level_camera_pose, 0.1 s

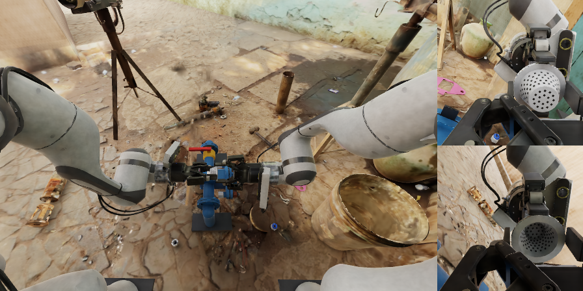R -9 545 324, -100 1 1, -1 -87 50, 67. L -15 549 328, 100 0 -1, -1 -50 -86, 62. Camera 919, 0 76 64, 100 1 0
R498636331400501501499413550067 L496637332600500499499450414062

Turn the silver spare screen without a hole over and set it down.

R498637332400501501500413550027 L496637332600500499499450413022
